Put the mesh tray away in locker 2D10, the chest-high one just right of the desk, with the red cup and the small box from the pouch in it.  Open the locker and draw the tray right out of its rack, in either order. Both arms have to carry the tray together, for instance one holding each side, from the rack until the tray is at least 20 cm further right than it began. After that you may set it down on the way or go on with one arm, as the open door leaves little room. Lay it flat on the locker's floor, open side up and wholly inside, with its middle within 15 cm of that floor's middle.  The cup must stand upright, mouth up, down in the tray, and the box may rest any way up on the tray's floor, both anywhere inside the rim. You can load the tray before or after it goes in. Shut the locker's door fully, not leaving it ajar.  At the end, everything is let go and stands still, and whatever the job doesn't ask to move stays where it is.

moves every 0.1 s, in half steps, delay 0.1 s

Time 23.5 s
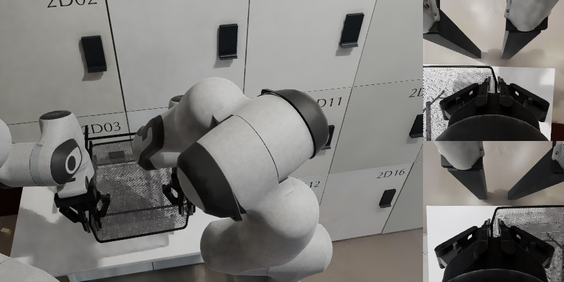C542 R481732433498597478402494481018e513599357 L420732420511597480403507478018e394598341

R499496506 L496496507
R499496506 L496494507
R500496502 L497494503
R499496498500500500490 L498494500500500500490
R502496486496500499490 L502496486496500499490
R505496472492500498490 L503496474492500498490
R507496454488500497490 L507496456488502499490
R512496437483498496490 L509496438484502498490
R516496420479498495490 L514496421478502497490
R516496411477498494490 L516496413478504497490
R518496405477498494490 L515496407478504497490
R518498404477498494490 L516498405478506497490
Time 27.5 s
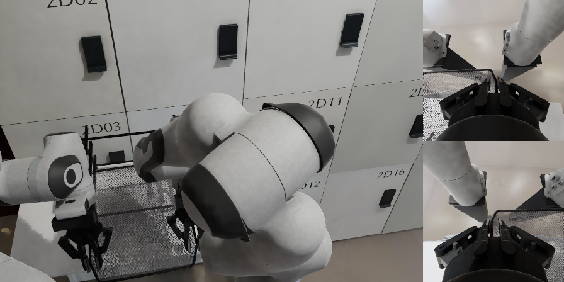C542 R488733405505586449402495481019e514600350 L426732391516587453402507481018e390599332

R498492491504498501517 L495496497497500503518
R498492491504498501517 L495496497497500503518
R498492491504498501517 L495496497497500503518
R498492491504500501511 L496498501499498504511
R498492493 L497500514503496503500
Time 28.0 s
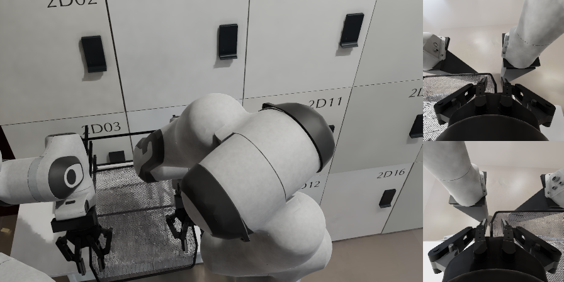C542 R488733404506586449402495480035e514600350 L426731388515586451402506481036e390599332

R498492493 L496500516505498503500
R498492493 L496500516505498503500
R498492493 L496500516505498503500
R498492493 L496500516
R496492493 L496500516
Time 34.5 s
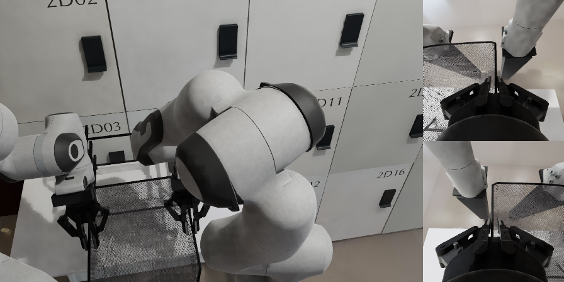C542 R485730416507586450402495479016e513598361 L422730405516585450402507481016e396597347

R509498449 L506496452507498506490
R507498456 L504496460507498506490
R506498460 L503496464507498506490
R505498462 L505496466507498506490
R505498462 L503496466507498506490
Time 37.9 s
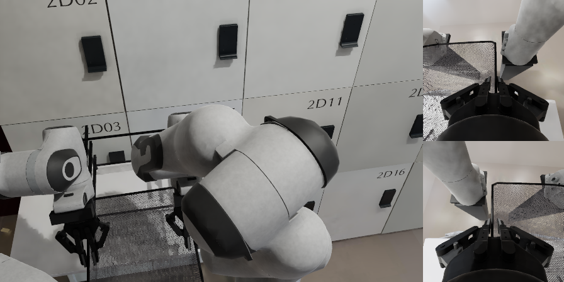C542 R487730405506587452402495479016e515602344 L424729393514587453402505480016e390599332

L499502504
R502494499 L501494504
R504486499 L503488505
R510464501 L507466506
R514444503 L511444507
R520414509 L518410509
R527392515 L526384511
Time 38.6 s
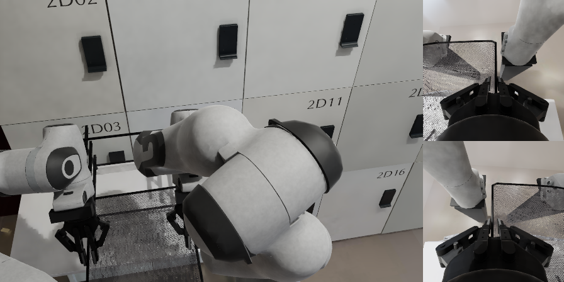C542 R487727403504586449402493481016e515602343 L424728393514587452402506481016e390600331

R532374519507498498490 L531368514
R536368521507496496490 L535360515
R537376542507496496490 L536370536
R537388565505496495490 L537382557
R532422586503496495490 L534414579498494500490
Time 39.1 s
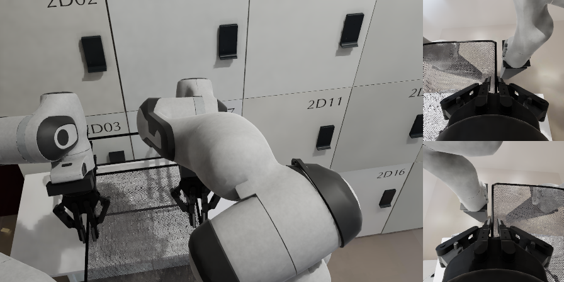C542 R491705406502587451402492482015e518608331 L427706396513588454402506482016e386603321

R528450600500496494490 L528442592494494500490
R523474597496496493490 L525468587490496499490
R526488601492496492490 L528482592485496500490
R530496609489496493490 L531488599484498500490
R530498609491494494490 L533490597486498498490
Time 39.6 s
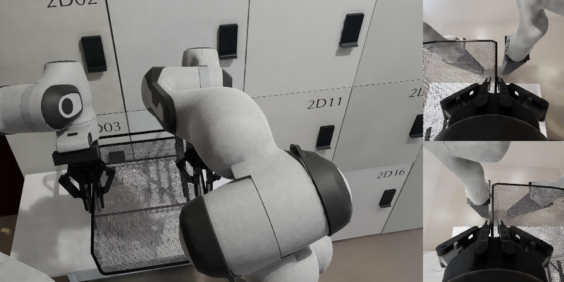C542 R494695419502589454402492482015e515605337 L430696410513590458402505481016e389601328

R550500604491494494490 L551492591486498497490
R569500594494494492490 L570492584489498495490
R581500587496496493490 L584494577489498495490
R595502572498496493490 L597494564491498496490
R605504560498496493490 L607496550492498498490
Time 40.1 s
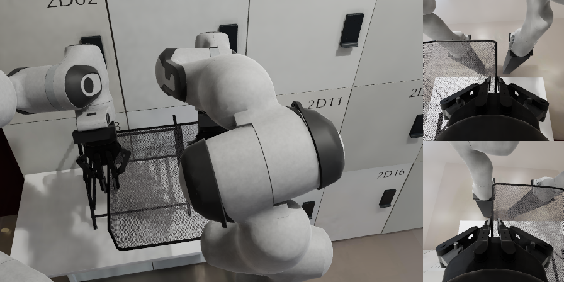C542 R502694433502587451402492482015e515600352 L438695423513589456402505481017e396597344

R611506551500494494490 L613498541492498498490
R589506541500494494490 L591500531492498498490
R589508541500494494490 L592500529493498496490
R592508544500494494490 L595502530493496496490
R604508547500494494490 L608502531493496496490
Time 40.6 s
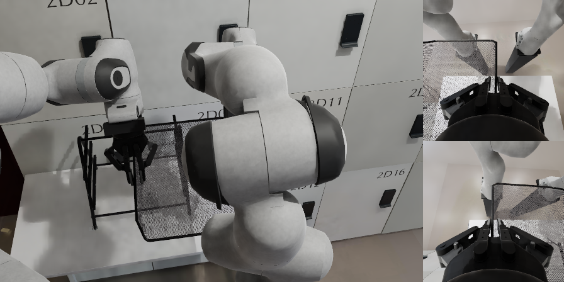C542 R516694437502587451402492483015e516599356 L452694428512588455402504482017e401597352

R590508544500494494490 L592502528492496498490
R594508545500494494490 L598502529492496498490
R598508546500494494490 L602502530492496498490
R608508546500494494490 L611502532493496496490
R592508542500494494490 L596502529493496496490
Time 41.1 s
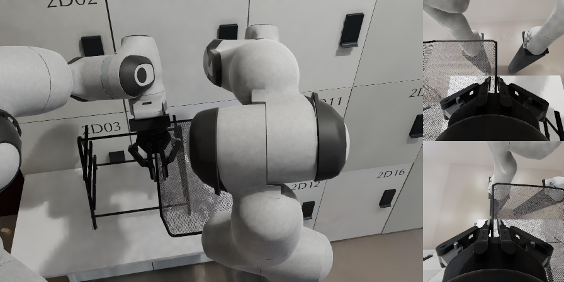C542 R531693441502587451402492482015e518598360 L467694432512589455402504482017e407598359

R596510543498494493490 L600504528493496496490
R600510544498494493490 L604504529493496496490
R610510547498494493490 L614504531493496496490
R592510542498494493490 L596504527493496496490
R594522545497494495490 L597516531490496498490
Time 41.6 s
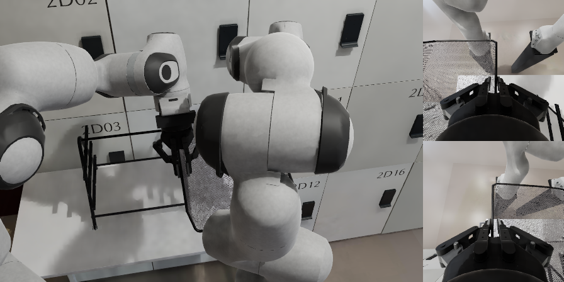C542 R544693444502587451402492482015e520597365 L480694435512589455402505482017e413599366

R595536549498494493490 L599530533490496498490
R602546553498494493490 L606540537491496496490
R585540546498494493490 L589536531491496496490
R571556547495494495490 L575552531489496495490
R558572550495494495490 L562566532488496497490
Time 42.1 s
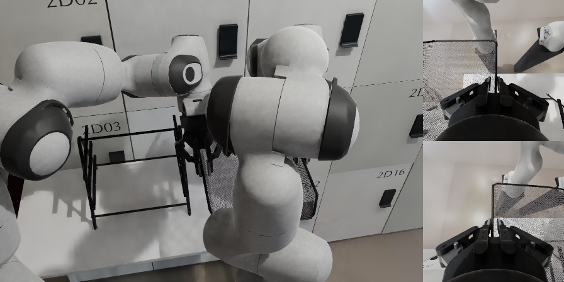C542 R558698448502587451402492482015e524597374 L494699440512589455402504482017e421604375

R552586555495494495490 L557580535489494495490
R548572547496494493490 L550568529489496495490
R544578546496494493490 L548576531489496495490
R542582546496496493490 L545580532489498493490
R542590548496496493490 L544590536489498493490
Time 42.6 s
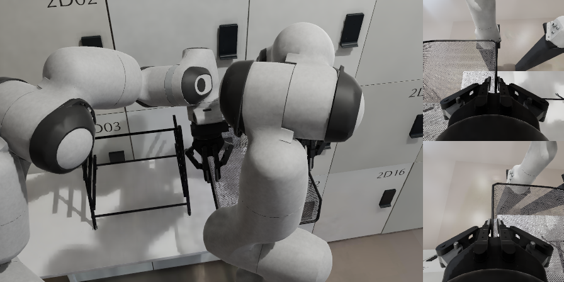C542 R563710454502586450402491481015e529598385 L499710444512588454402503481017e427609383

R539574541496498491490 L540574529489498493490
R536582538496498491490 L538582528489498493490
R534588537496498491490 L537588526490498491490
R534594537496498491490 L537594526490498491490
R531600533496498493490 L534598521490498491490
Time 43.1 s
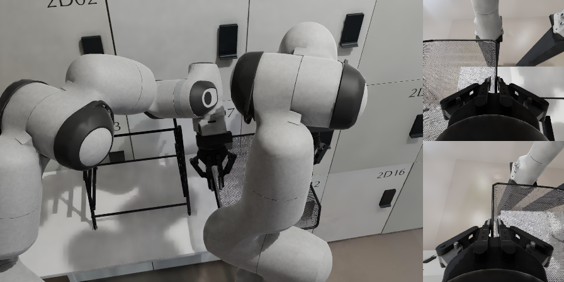C542 R565722458502586449402491481015e533601395 L501723448511587453402502481017e432614390

R528598528498498493490 L531594516492498492490
R527590523498498493490 L528586511492496492490
R526570519498498491490 L527568507492496492490
R525558517498498491490 L525554506492496492490
R523548516500498492490 L525544506492498492490
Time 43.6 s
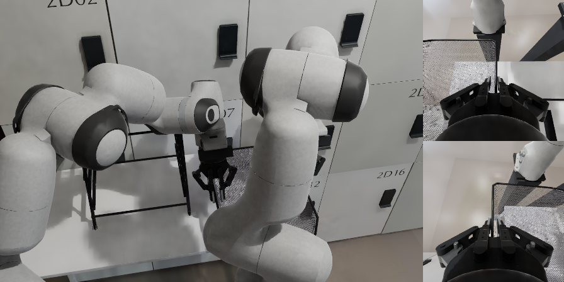C542 R566738460502585447402491481015e538606405 L502739450511587452402502481017e436621396

R523544516500498492490 L523540506494498492490
R523542516500498492490 L523536506494496492490
R521540516500496492490 L524536504494496492490
R521538516500496492490 L522532503494496492490
R521538514500498492490 L522532503492496492490
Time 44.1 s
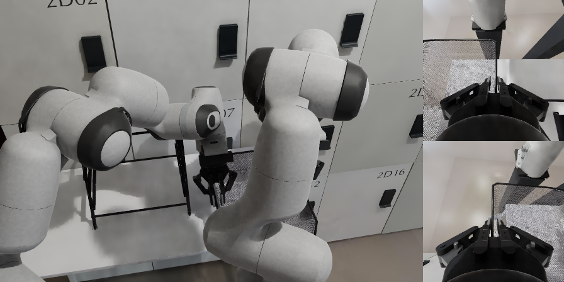C542 R566743460503585447402491481015e539607408 L502743450511587452402502481017e437624398

R521538514500498494490 L522532503492498492490
R521536514500498494490 L522530503492498492490
R521532516500498492490 L522526503492496492490
R521528516500496492490 L522522503494496492490
R521524516502496492490 L522518503494496492490
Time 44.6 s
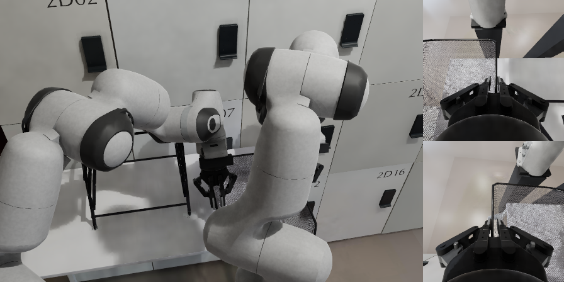C542 R566746460502585447402491481015e540608410 L502746450511587451402502481017e437625399

R521520516502496492490 L522516503494496492490
R519520513500498492490 L520514503494496492490
R519520513500498492490 L520514503492496492490
R519520513500498492490 L520514503492496492490
R519520513500498492490 L520514503492496492490
R519520513500498492490 L520514503492496492490
R517520513500498494490 L518512502492498492490
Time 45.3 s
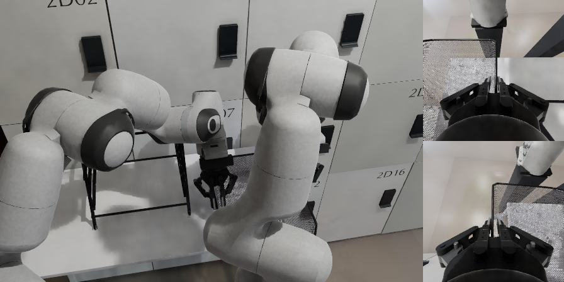C542 R566746460503585447402492481015e540609410 L503747451511587452402502481017e438625399

R514518512 L514510503493498494490
R508514510 L508504502495500495490
R506510508 L506498500
R505506505 L504494499
R505504503 L505492497
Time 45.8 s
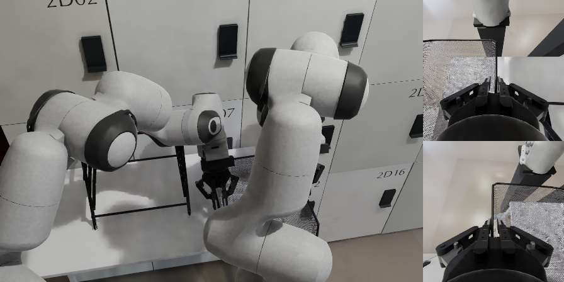C542 R568748461505584446402494481015e541610413 L504749451514586450402504480017e438628401

R505502503 L505492497
R503504503 L503492497
R501504502 L503494497
L501494496
L501494494
L501494494
L501496494
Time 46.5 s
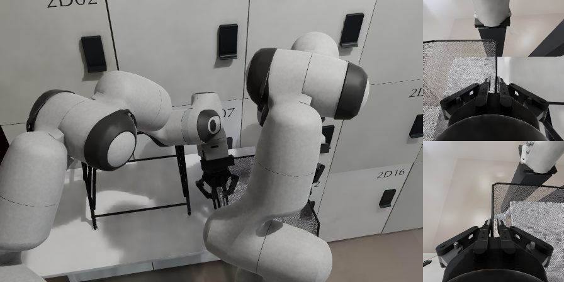C542 R569748462506584447402494480015e541610413 L505749452515585450402505479017e438628401

L501496494
L501496494
L501496494
L501496494
L501496494
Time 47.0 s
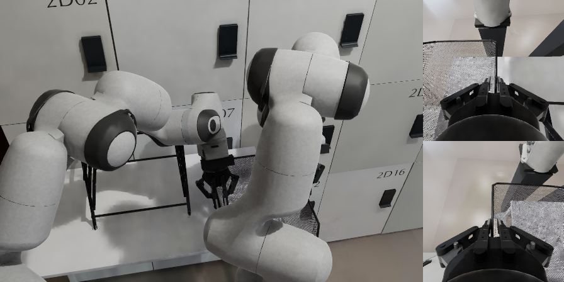C542 R569748462506585447402494480016e542610413 L505749452515585450402505479016e438628401

L500496494
R500506500 L500504494
R500514500 L500512494
R500520500 L500520494
R500524500 L499526496
R500526500 L499528496
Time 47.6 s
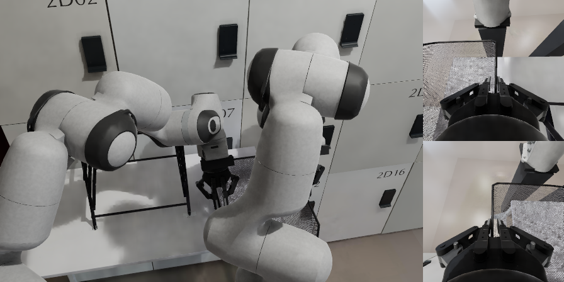C542 R569750462506584447402494480016e542611414 L505750451515585449402505480016e438628402

R501526502 L500530498
R501518502 L502524499
R503510503 L502516499
R503502505502500499520 L502510499502500500520
R503498505502500499520 L502506499502500500520
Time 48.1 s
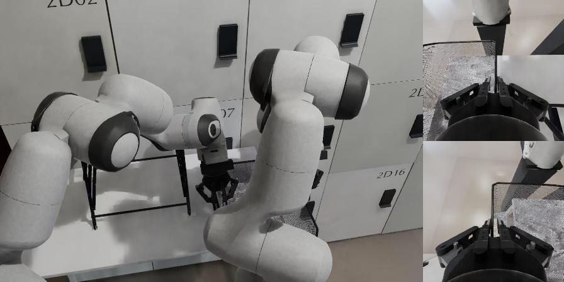C542 R568754461506584446402494480016e543613416 L505753451515584448402505480016e439630403

R501496504502500500520 L502506499502500500520
R500496502502500500513 L500506498502500500512
R496496499 L501508494
R496496499 L502508492
R494496499 L504508491
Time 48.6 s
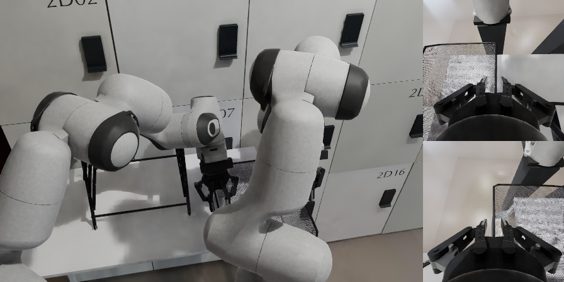C542 R570754462507585447402496481036e543613416 L504753452516584449402505479036e438630403

R494496499 L504508491
R494496499 L504508491
R494496499 L505508489
R494496499 L505508489
R494496499 L502508490
R493458502 L501474494
R493420504 L500438498
R501382521509498506500 L497400495
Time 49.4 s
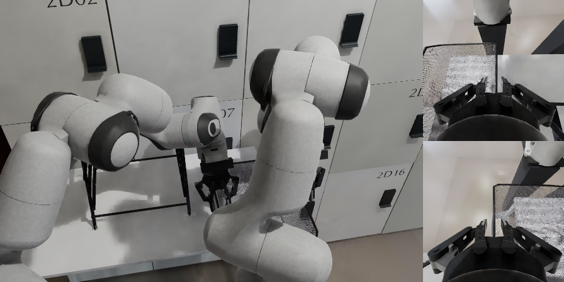C542 R570753462507585448402496481036e543612415 L505752452516584449402506480035e438630403

R506356534517500506500 L491370494
R517352556531500510505 L481354485
R527360565540500512505 L473350477
R536372571546502514507 L465354466
R541386574550502513500 L458362461502500507500
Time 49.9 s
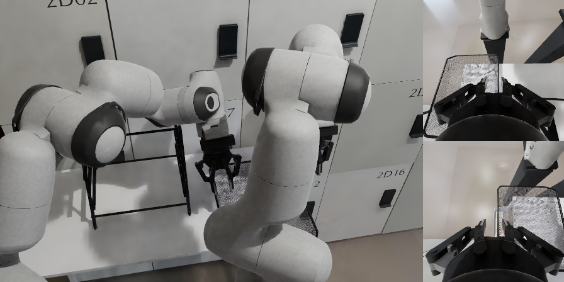C542 R573731472506592461402497480040e538605403 L506728452518584448402508479035e433621397

R544394577550502513506 L444372453504500507500
R541396581550500513500 L430380449508502510500
R541396583550500513506 L404396447512502511500
R540394585550500513500 L385408442515502512500
R536402577547500512505 L376436444515500512500
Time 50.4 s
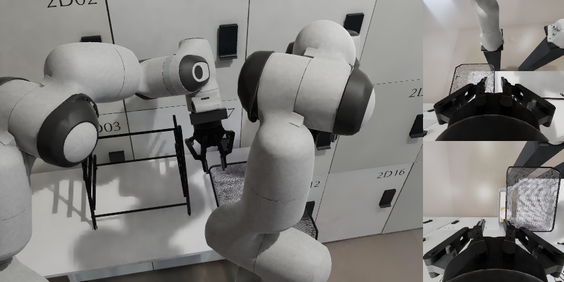C542 R583712487499600493402498480048e536601393 L498703448517585450402508480035e425610386

R532410568543500511500 L374458445515500512500
R526420560537498509500 L379476449516500510500
R525424558535498509500 L380488451516502510500
R522424559535498509500 L383494456518504509500
R525424558535498507500 L386498461521504507500
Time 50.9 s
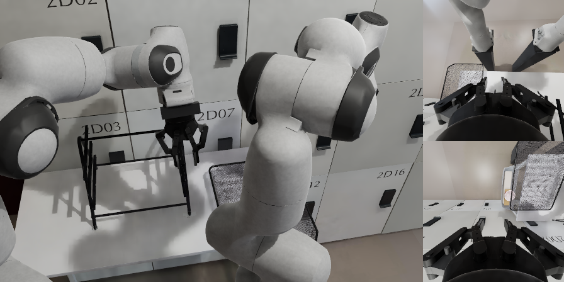C542 R590697500495598519402499481051e536600390 L480694442513589456402504479035e415601370

R525422558537498507506 L386498461521504505500
R526420558537498507506 L384496460521504505500
R525422556537498507506 L384496460521506505500
R526420558535498507500 L384494460521506505500
R526420560535498507500 L386494461521506505500
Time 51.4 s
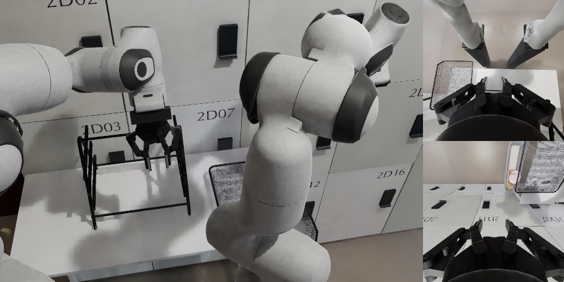C542 R596684511492591541402500482057e536600389 L462691437510593464402502479035e407597357

R528422561535498507500 L388496461521504505500
R529424565537498507506 L388496463521504505500
R533428566535498507506 L390496464521506505500
R533434566533498506506 L396498463519506505500
R527454556525498506500 L419502469518506502500
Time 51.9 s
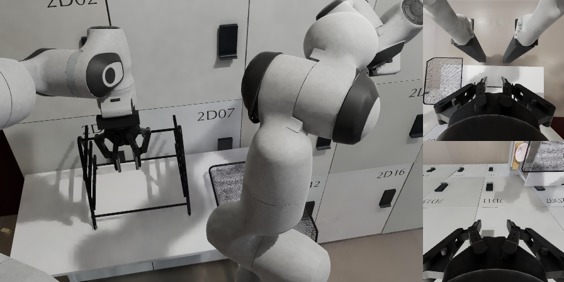C542 R600671519490581558402500483063e537600389 L446688434507596471402501479035e400597343

R524462553521496505500 L431504472516506502500
R520466551519496505500 L438506476514506503500
R519466548520496503500 L441508479514506503500
R516468543518496502500 L445510482512506503500
R513472538516498502500 L451510483512506503500
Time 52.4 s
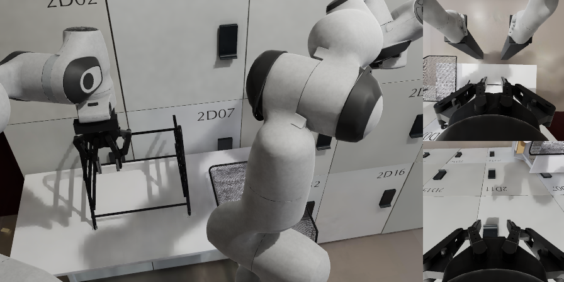C542 R604664525488572568401500483064e539601391 L435686430505597477402500479035e396598333

R512476534514498503500 L457510483510506502500
R511478532514496503500 L461510484510506502500
R509480531514496503500 L462510486510506502500
R509480531512496501500 L462510486510506502500
R509482531512496503500 L462510486510506502500
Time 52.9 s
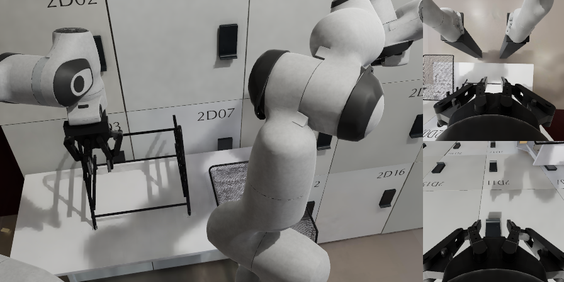C542 R606660529488568573401500483064e540601393 L430685429504598480402500479035e395599329

R505484528510496502500 L468512488508506500500
R504488524508496502500 L474512487508506500500
R503490521506496501500 L478514490508506500500
R501492519506496501500 L482514491508506502500
R501492519506496501500 L482514491506506501500
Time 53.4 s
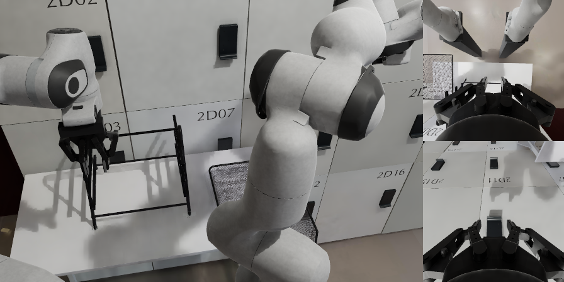C542 R607658530488566574401500483064e541601393 L428685428504598481402500479035e394600326

R499492518506496501500 L482514491506506501500
R499492518506496501500 L482514491506506501500
R499492518506496501500 L482514491506506501500
R499492518506496501500 L482514491506506501500
R499492518506496501500 L482514491506506501500
R500494516 L485510492506504501500
R499498512 L492506492
R498500508 L497502495
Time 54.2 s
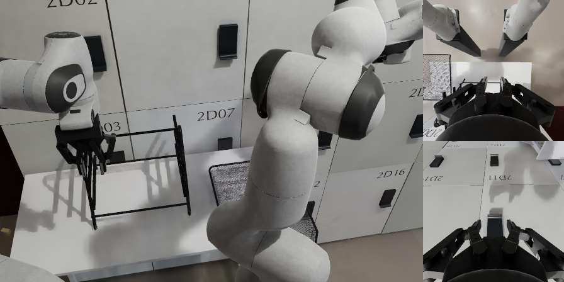C542 R607658532487564576401500483064e541602394 L426686428503598483402500481035e394601325

hold
hold
R497498497
R497496497
R497498497
